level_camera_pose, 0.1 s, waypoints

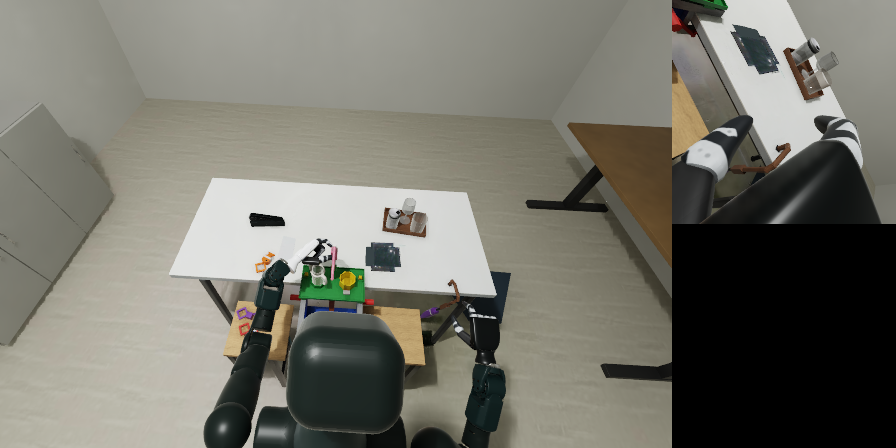R 421 929 394, -31 38 87, 48 -73 49, 49, tips 10 63 189, 26 129 188, 7 87 132, -14 98 127, -34 112 121. L 14 920 606, 100 2 -3, 3 -5 100, 23, tips 11 102 182, 1 133 195, 15 94 146, 37 102 140, 57 114 132. Camera 1134, 2 78 62, 100 -2 0
R605732349469538587548427549049t500500500i500500500m500500500r500500500l500500500 L504730401600502497503495600023t500500500i500500500m500500500r500500500l500500500

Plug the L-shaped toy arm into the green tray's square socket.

R605733348469539587548427549054t500501500i500499500 L504731401600503497503495600004
